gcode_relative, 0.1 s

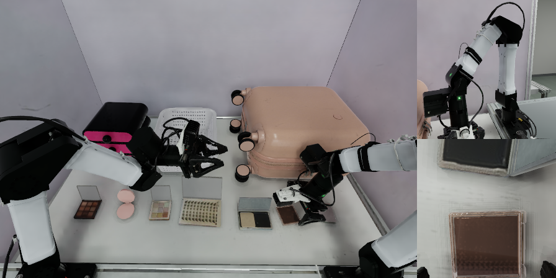R 207 -283 35, -6 33 -94, 99 16 -1, 88. L 196 -26 303, -24 -94 24, -97 24 0, 42. Camera -166 0 682, 75 1 -67, 1 -100 0

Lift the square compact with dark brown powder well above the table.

T1 G91 G1 X-0.4 Y0.1 Z-2.8 A0.1 B0.0 C0.4 S88.5
T2 G91 G1 X0.0 Y0.0 Z0.0 A0.0 B0.0 C0.0 S40.8
